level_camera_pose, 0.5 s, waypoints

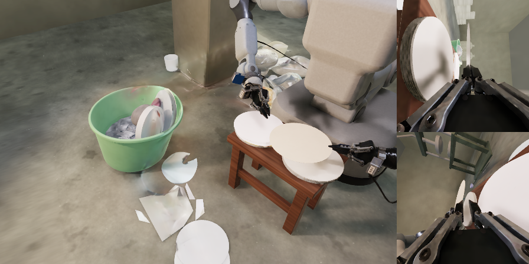R 265 613 817, 14 10 -98, -33 94 5, 15. L 443 612 641, -95 3 32, -3 -100 1, 2. Camera 698, 0 65 76, 100 0 0
R566653454514510402467594505015 L611653410405503532497400501002

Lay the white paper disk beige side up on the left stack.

R565659462509528404404528500015 L624664407406511531490401503000
